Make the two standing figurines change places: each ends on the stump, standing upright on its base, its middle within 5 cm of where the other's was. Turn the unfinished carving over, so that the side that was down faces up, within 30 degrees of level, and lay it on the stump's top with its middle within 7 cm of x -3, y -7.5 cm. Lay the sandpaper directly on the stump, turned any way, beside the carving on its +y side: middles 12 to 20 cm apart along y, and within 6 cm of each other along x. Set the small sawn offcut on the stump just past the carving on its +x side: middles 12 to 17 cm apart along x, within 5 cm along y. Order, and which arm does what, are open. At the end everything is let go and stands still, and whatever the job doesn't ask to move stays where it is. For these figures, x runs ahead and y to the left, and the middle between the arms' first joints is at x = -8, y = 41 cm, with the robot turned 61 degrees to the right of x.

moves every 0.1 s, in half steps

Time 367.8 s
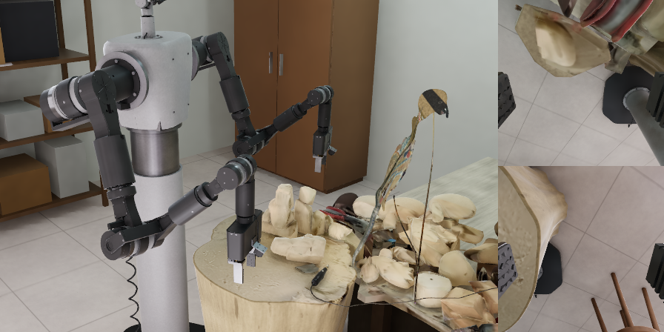C520 R498698584499600500465500406080e433678598 L569700786497600501467500406080e507679809

L491488482
R504496505 L480478461
R505496507 L469460430500502500500
R502498506 L460446412502502499500
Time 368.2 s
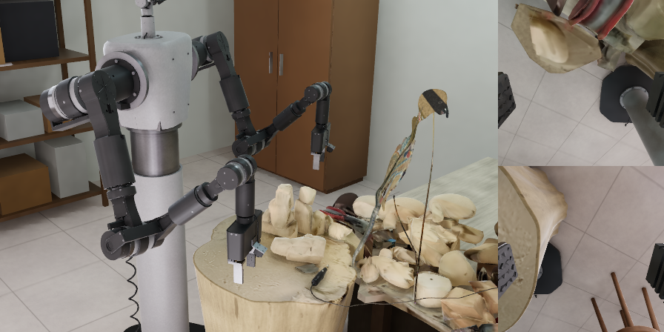C520 R498698584499600500465500406080e433678598 L565693778498600503468502405080e508678802

L454436395
L449430389501504502500
L448430385503504501500
L450430384
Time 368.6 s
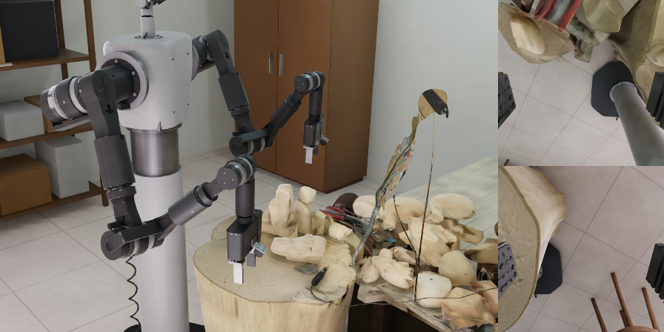C520 R498698584499600500465500406080e433678598 L556679757498600505468504405080e509671783

L446442379500506500500e498460418
L443452376e495462425
L441470377502504499500
L440484373502504499500
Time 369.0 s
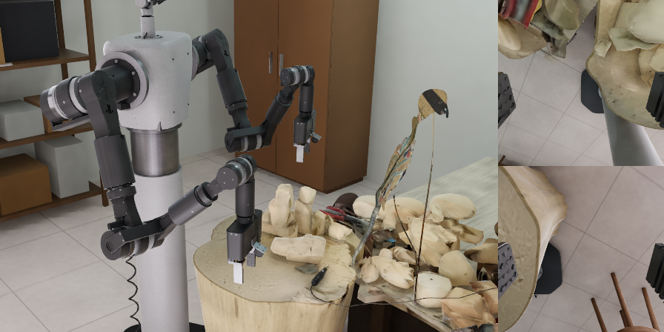C520 R498698584499600500465500406080e433678598 L545671732498600506467506406080e508663768

L437494372503504501500e514466467
L439500377504504501500e533458480
L450502397506506498500
L458502411504504499500
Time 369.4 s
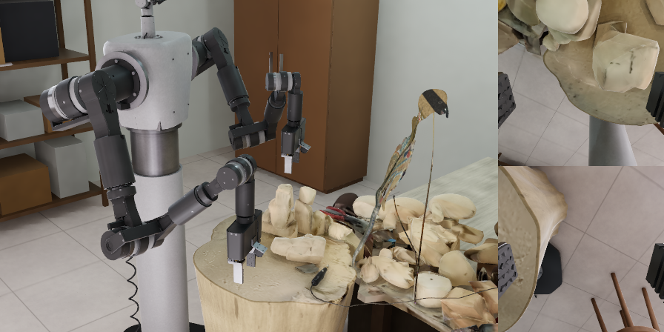C520 R498698584499600500465500406080e433678598 L534671708498600509466507406080e512656763

L466500434e529460485
L476498458e525468493
L489500481
L494500494
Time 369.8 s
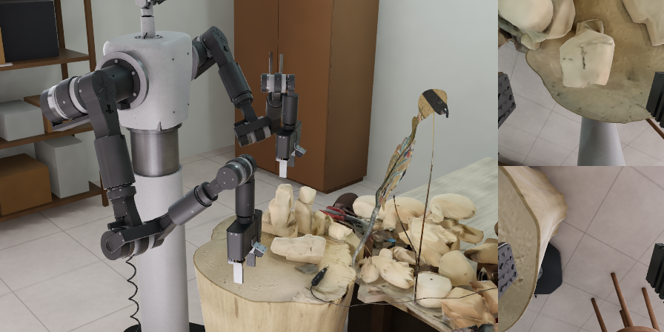C520 R498698584499600500465500406080e433678598 L531671701498600509466507406080e517650761

L493500498
L491500499
L491502499
L495502498
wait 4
L498520501502502499500
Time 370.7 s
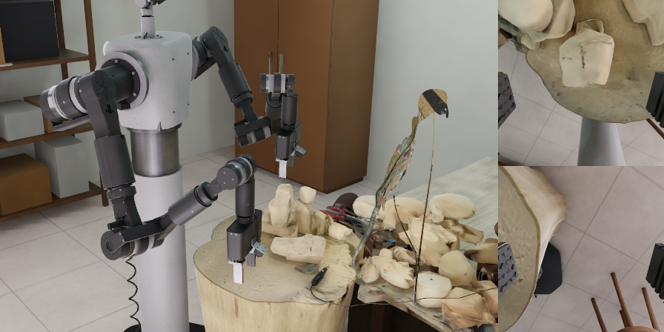C520 R498698584499600500465500406080e433678598 L530671700499600509465508407080e517651762

L496540501
L494566506500502500500e514524540
L493584509e516530550
L501576515
